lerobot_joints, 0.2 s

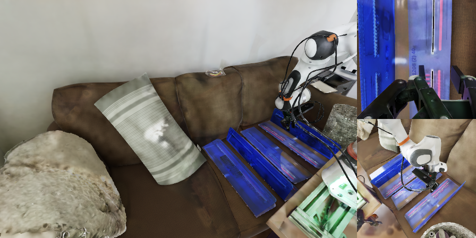R joints -20 59 -20 -105 -14 154 -11, 377 -419 176, -35 -26 -90, 9 95 -30, 41. Camera 2 738 883, 68 -44 -59, -51 -86 5
{"j1.pos": -20.2, "j2.pos": 59.3, "j3.pos": -19.9, "j4.pos": -105.3, "j5.pos": -14.0, "j6.pos": 153.6, "j7.pos": -10.6, "grip.pos": 46}

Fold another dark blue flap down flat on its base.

{"j1.pos": -29.5, "j2.pos": 57.9, "j3.pos": -14.9, "j4.pos": -98.9, "j5.pos": -12.5, "j6.pos": 147.5, "j7.pos": -20.3, "grip.pos": 46}
